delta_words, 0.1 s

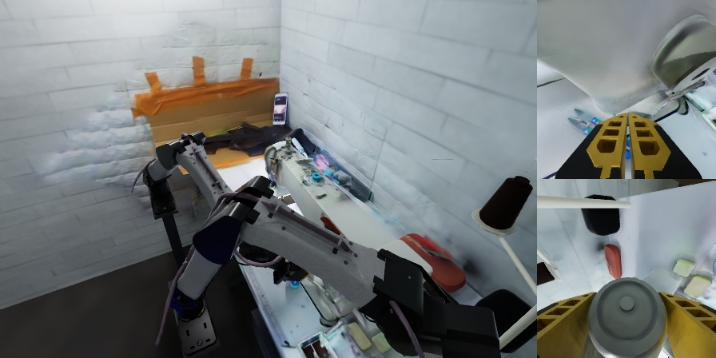R 285 514 263, 55 69 48, -63 71 -30, 74. L 101 623 432, 82 56 3, 3 1 -100, 0. Camera 680, 0 60 80, 100 0 0

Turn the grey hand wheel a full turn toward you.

R away 2 tipaway 7 ccw 1 tipright 11 close 5 L left 2 down 5 near 2 cw 1 tipleft 1
